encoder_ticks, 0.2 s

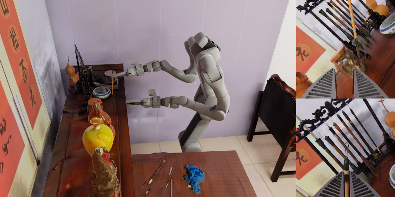R joints -84 -7 -2 -141 57 -32 -39, 603 -180 501, 98 5 -21, -9 -78 -62, 8. L joints 97 14 36 -124 53 26 12, 502 9 386, 98 -18 -8, -18 -62 -76, 35. Camera 517 1572 1486, -8 -82 -56, -99 10 0
1091,1963,2022,445,2699,1686,1609,8,3151,2202,2462,638,2649,2344,2181,35

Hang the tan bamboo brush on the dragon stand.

1169,1857,2133,463,2763,1578,1661,0,3184,2232,2439,611,2632,2330,2184,36
